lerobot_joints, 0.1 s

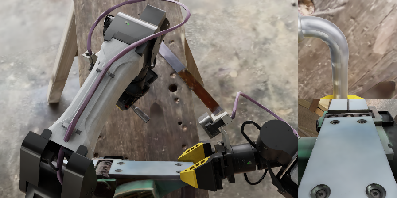R joints 33 102 9 82 -50 52, 178 -40 103, 10 99 -12, 49 -16 -86, 75. L joints -39 140 133 -89 -6 -73, 356 39 87, -2 15 -99, 54 -83 -14, 9. Camera 73 61 839, 34 -9 -94, -25 -97 0
{"right_j1.pos": 33.3, "right_j2.pos": 102.0, "right_j3.pos": 8.7, "right_j4.pos": 82.3, "right_j5.pos": -50.1, "right_j6.pos": 51.7, "right_grip.pos": 80, "left_j1.pos": -39.3, "left_j2.pos": 140.1, "left_j3.pos": 133.0, "left_j4.pos": -89.1, "left_j5.pos": -5.9, "left_j6.pos": -72.7, "left_grip.pos": 9}

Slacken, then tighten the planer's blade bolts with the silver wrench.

{"right_j1.pos": 33.3, "right_j2.pos": 102.0, "right_j3.pos": 8.7, "right_j4.pos": 82.3, "right_j5.pos": -50.1, "right_j6.pos": 51.7, "right_grip.pos": 69, "left_j1.pos": -41.1, "left_j2.pos": 131.3, "left_j3.pos": 126.8, "left_j4.pos": -86.1, "left_j5.pos": -10.8, "left_j6.pos": -59.7, "left_grip.pos": 0}
